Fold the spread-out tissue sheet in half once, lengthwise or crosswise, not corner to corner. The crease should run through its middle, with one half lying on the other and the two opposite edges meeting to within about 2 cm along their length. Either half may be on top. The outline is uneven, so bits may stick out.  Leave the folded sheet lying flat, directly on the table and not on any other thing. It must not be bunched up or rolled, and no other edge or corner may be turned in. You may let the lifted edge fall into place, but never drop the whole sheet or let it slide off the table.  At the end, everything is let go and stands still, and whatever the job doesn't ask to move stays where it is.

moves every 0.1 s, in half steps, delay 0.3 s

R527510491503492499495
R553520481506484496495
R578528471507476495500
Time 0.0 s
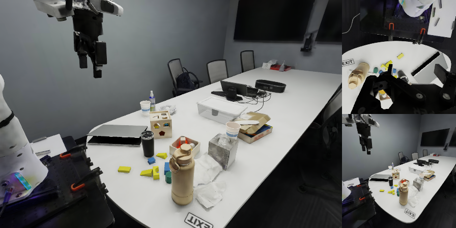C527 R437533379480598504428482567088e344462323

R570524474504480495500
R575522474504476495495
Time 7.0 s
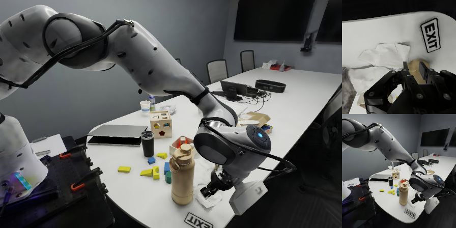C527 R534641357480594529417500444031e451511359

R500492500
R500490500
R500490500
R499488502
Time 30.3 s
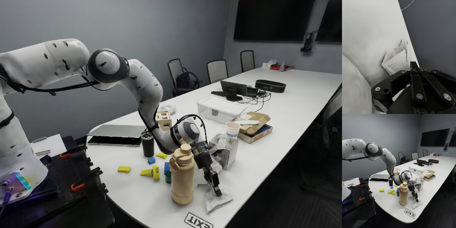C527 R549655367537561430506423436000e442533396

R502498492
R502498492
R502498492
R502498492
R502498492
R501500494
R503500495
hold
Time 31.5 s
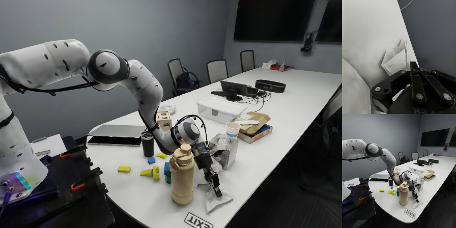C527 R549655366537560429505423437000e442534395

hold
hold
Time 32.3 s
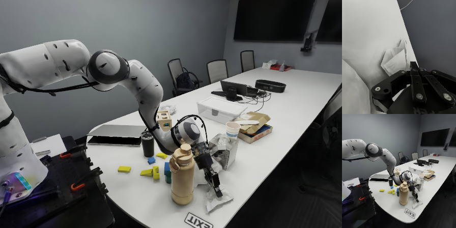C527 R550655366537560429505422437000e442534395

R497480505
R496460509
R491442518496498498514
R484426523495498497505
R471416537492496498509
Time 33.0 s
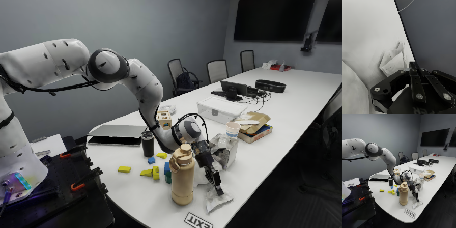C527 R551653367537560429505422437007e442533396

R437406561486492498518
R429404565485492495537
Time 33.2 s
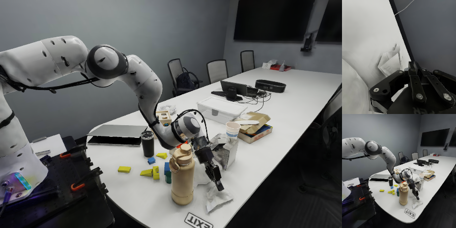C527 R551648370538559429505422438010e441530398

R421404566486492493527
R435426542490496493519
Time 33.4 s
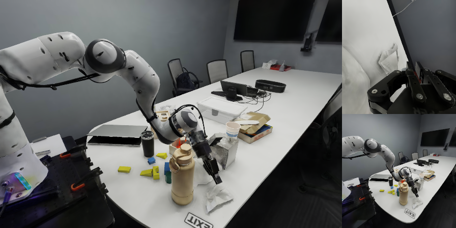C527 R548643375539556427506420441021e438526401

R452448517494498495509
R469466494
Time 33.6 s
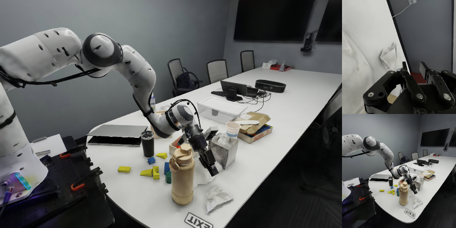C527 R545638381541554426508417444039e434522405

R482476482
R488480483
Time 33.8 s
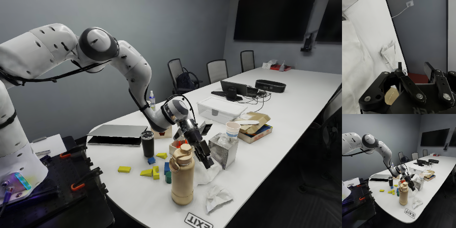C527 R541633386543551425508416447053e431518408

R487480489
R487484494
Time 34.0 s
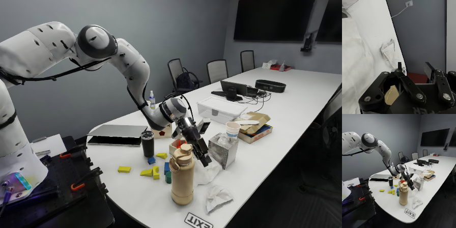C527 R539632386542551425508415447053e430517409

R488488497
R487490498
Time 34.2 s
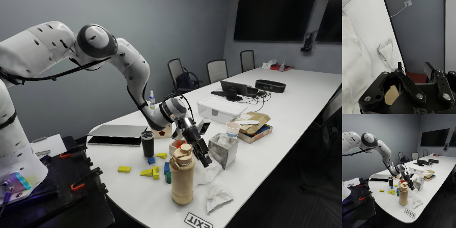C527 R540631385543550425508415448053e430516409

R487492498
R489492499
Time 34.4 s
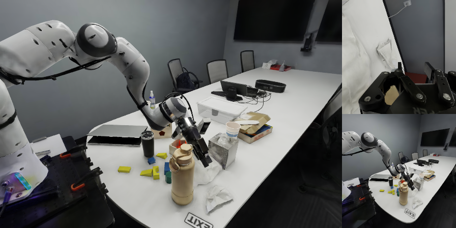C527 R539631384543550424507415448053e429516409

R489492499
R489492499
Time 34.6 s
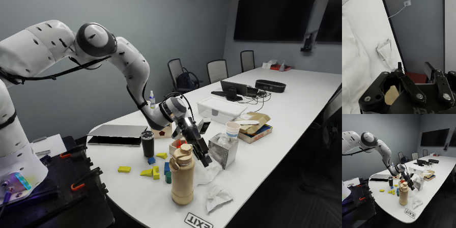C527 R539630384542550424507415448053e429515409

R489492499
R489492499
R488494501
R492496503
R495498502
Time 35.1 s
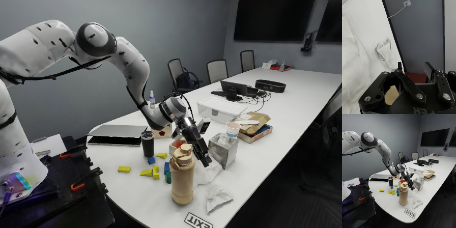C527 R539630384543550424507415448053e429515409

hold
hold
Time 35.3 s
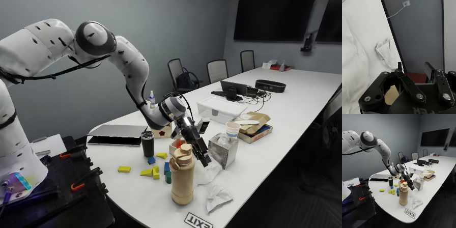C527 R538629384543549425506415448053e429514409

R504502500
R504502500
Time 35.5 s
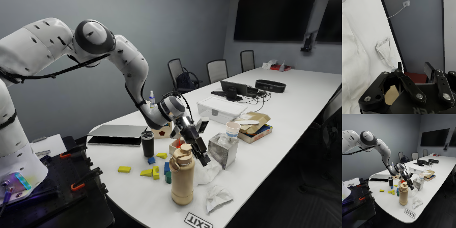C527 R538629384543549425506415448053e428513409

R504502500
R504502500
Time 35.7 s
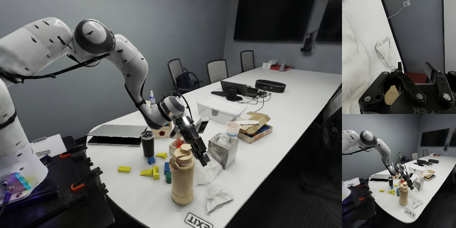C527 R537629384543550425506415448053e428513409

R504502500
R504502500
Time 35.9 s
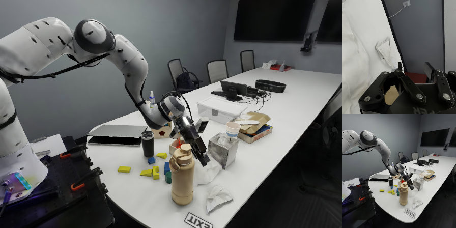C527 R537629384543550425506415447053e428513409

R504502500
R505502498
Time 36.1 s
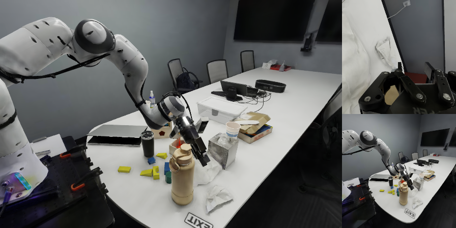C527 R537629384543550425506415447053e428513409

R504502500
R504502500
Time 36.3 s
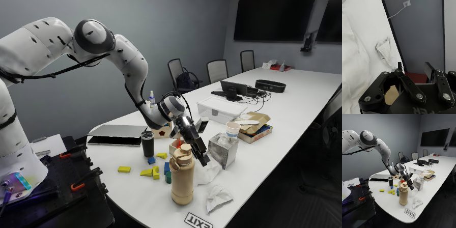C527 R537629384543550425506415447053e428513409

R503502499
R503502499
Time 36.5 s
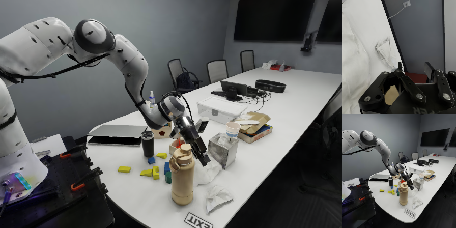C527 R538629384543550425506415447053e428513409

R503502499
hold
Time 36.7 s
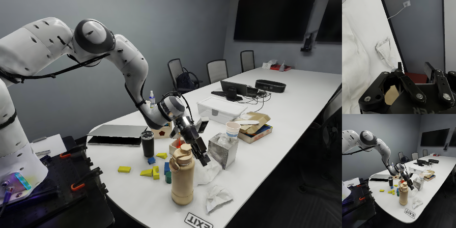C527 R538629384543550425506415447053e428513409

hold
hold
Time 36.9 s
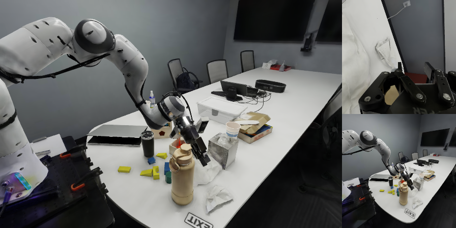C527 R538629384543550425506415447053e428513409

done
